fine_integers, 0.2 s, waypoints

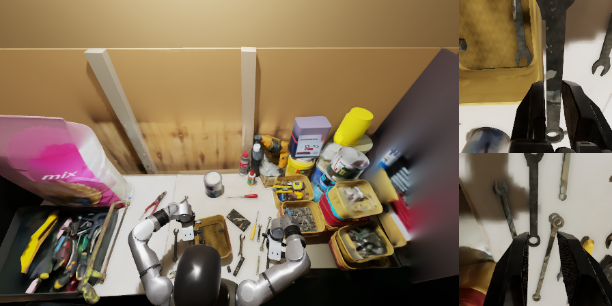R 204 -263 119, -18 2 -98, 17 99 -1, 22. L 280 116 121, 1 -1 -100, -20 98 -2, 13. Camera -50 -61 1051, 66 0 -75, 3 -100 2
20400,-26316,11864,-2498,-29448,-112,2153,28007,11623,12097,-3156,31200,-237,1278

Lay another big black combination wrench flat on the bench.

20397,-26329,11850,-2511,-29453,-112,2122,28103,13496,11391,-2936,31298,-82,0
